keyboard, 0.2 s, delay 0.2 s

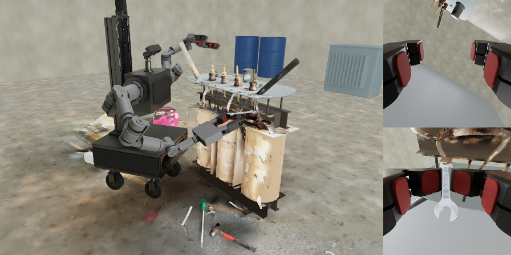R 284 502 1586, 87 -37 34, -37 -2 93, 2. L 159 151 2373, 47 1 -88, 79 44 43, 106. Camera 1199, 0 34 94, 100 0 0

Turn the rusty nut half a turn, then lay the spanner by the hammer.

R> x2 L> f7 s21 k6 e8 j2
